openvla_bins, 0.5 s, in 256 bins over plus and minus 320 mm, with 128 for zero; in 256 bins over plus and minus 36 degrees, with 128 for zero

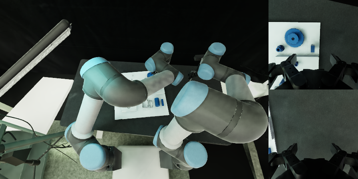R 426 -74 988, 1 46 89, 100 -8 3, 85. L 199 -110 1098, 2 46 89, 100 -9 2, 85. Camera 1001, -2 -46 -89

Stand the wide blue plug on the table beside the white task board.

128 128 128 128 128 128 255 127 127 134 128 132 136 128
